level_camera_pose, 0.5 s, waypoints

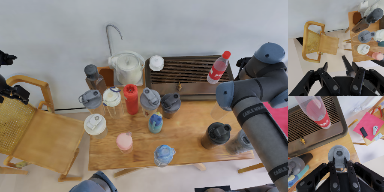R 387 796 392, 0 100 0, 94 0 -33, 34. L -458 642 302, -1 100 0, 100 1 -7, 87. Camera 997, 0 89 45, 100 0 0
R597699348500600500594500467034 L386661325499600500600501493087

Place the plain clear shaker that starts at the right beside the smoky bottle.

R597689348499600500594500467000
